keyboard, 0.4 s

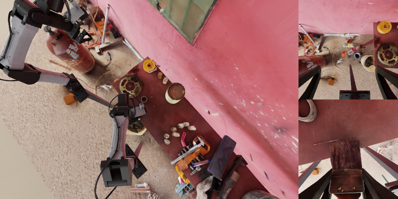R -104 877 58, 15 99 1, 41 -5 -91, 47. L -330 635 468, 36 88 32, 66 0 -76, 98. Camera 946, 0 98 18, 100 0 0

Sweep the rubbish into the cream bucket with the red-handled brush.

R> a6 r20 w5 q8 l1 x43
